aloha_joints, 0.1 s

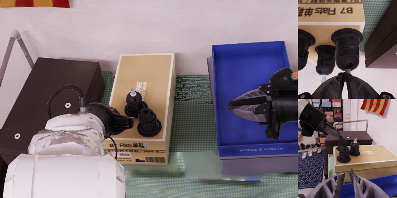R joints 7 -51 -15 -69 82 3 51, 552 -2 213, 17 93 -34, 98 -18 -1, 15. L joints -55 -98 108 -106 -7 11 20, 578 270 176, 78 0 -63, 0 100 1, 7. Camera -2 3 957, 61 18 -78, 11 -98 -14
[-0.959, -1.712, 1.889, -1.858, -0.114, 0.194, 0.347, 0.08, 0.114, -0.889, -0.261, -1.205, 1.438, 0.056, 0.882, 0.17]

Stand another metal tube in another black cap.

[-0.960, -1.710, 1.884, -1.860, -0.114, 0.196, 0.341, 0.22, 0.114, -0.889, -0.261, -1.205, 1.438, 0.056, 0.882, 0.17]
